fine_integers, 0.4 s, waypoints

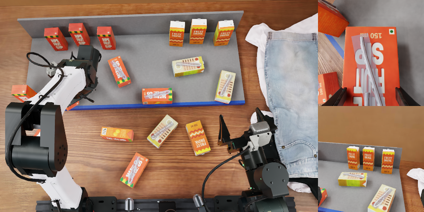R 237 -203 200, 98 19 -2, 19 -98 0, 93. L 349 321 64, 5 60 -80, 66 -62 -43, 41. Camera 38 2 901, 31 1 -95, -1 -100 -2
23721,-20296,19963,-21415,-2081,-20965,9288,34892,32106,6422,-23775,-8655,-3576,4100

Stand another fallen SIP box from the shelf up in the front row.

23719,-20294,19975,-21398,-2075,-20973,9288,36002,32329,10761,-23706,510,-906,3348
